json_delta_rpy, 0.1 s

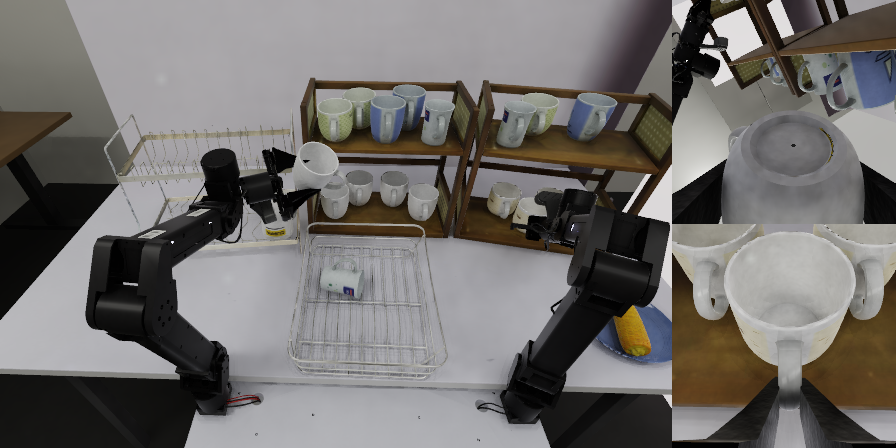R 401 -456 79, 76 -14 -63, -19 -98 -1, 13. L 323 119 290, 36 -93 4, 84 34 42, 73. Camera -322 50 704, 76 2 -65, 2 -100 0

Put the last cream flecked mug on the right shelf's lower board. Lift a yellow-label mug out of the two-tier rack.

{"right": {"position": {"x": -0.4, "y": 0.4, "z": -0.2}, "rotation": {"roll": 0.0, "pitch": 0.2, "yaw": -0.1}, "grip": 0.00}, "left": {"grip": 0.37}}
